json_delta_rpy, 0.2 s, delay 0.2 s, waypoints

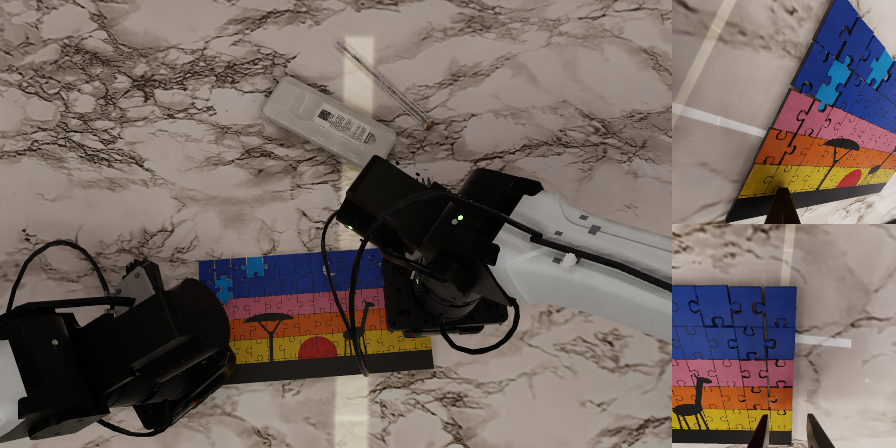R 191 -103 28, -2 4 -100, 10 -99 -4, 23. L 144 87 17, 20 -44 -88, 52 -71 47, 0. Camera -2 -4 859, 32 -1 -95, 2 -100 2

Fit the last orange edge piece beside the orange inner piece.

{"right": {"position": {"x": 2.9, "y": 4.4, "z": 29.3}, "rotation": {"roll": 1.5, "pitch": -0.6, "yaw": 0.2}, "grip": 0.24}, "left": {"position": {"x": -2.0, "y": 5.1, "z": -4.8}, "rotation": {"roll": 1.4, "pitch": 1.0, "yaw": -0.3}}}
